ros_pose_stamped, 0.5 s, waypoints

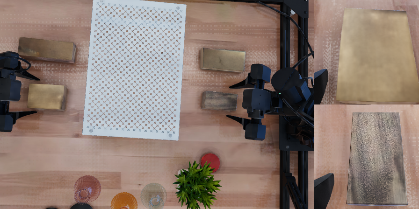R 66 -265 41, 6 66 -75, 100 -8 1, 72. L 65 251 35, -2 -70 -72, -100 3 0, 79. Camera -4 1 846, 7 -8 -99, 3 -100 8
right_pose: {position: {x: 0.0657, y: -0.2653, z: 0.0408}, orientation: {x: -0.687, y: -0.636, z: -0.262, w: 0.235}}
right_gripper: {position: 0.0725}
left_pose: {position: {x: 0.0652, y: 0.2514, z: 0.0351}, orientation: {x: 0.647, y: -0.664, z: 0.261, w: 0.270}}
left_gripper: {position: 0.0787}

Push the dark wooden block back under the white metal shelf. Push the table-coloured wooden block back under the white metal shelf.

right_pose: {position: {x: 0.0644, y: -0.2612, z: 0.0317}, orientation: {x: -0.691, y: -0.635, z: -0.257, w: 0.232}}
right_gripper: {position: 0.0313}
left_pose: {position: {x: 0.0651, y: 0.2462, z: 0.0276}, orientation: {x: 0.644, y: -0.667, z: 0.261, w: 0.269}}
left_gripper: {position: 0.0493}
